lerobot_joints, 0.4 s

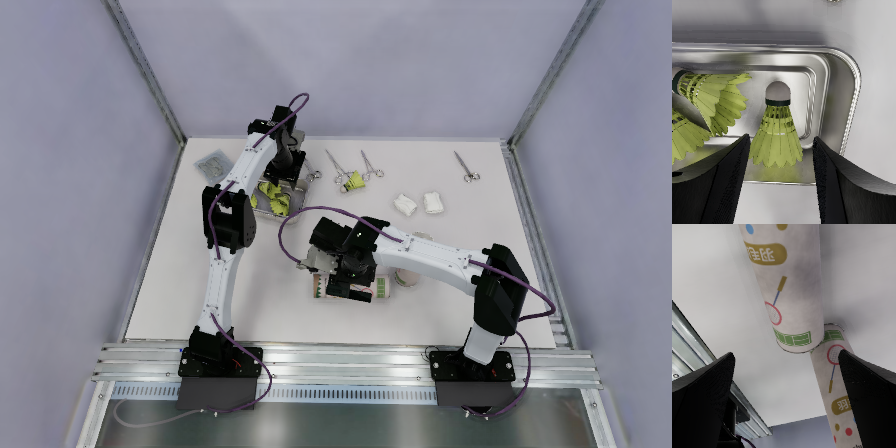R joints 61 100 83 -66 6 -21, 178 -42 125, 14 7 -99, 98 -15 13, 84. L joints -15 142 137 -68 -1 1, 500 183 86, 29 -6 -96, -26 -97 -2, 48. Camera -171 16 963, 52 1 -86, 1 -100 -1
{"right_j1.pos": 60.9, "right_j2.pos": 100.0, "right_j3.pos": 83.4, "right_j4.pos": -65.7, "right_j5.pos": 5.6, "right_j6.pos": -20.6, "right_grip.pos": 100, "left_j1.pos": -14.8, "left_j2.pos": 142.0, "left_j3.pos": 137.5, "left_j4.pos": -68.3, "left_j5.pos": -0.9, "left_j6.pos": 1.2, "left_grip.pos": 58}

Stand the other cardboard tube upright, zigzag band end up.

{"right_j1.pos": 60.1, "right_j2.pos": 114.5, "right_j3.pos": 99.9, "right_j4.pos": -78.2, "right_j5.pos": 2.2, "right_j6.pos": -29.9, "right_grip.pos": 100, "left_j1.pos": -14.2, "left_j2.pos": 142.9, "left_j3.pos": 136.9, "left_j4.pos": -69.1, "left_j5.pos": -0.1, "left_j6.pos": 1.1, "left_grip.pos": 58}
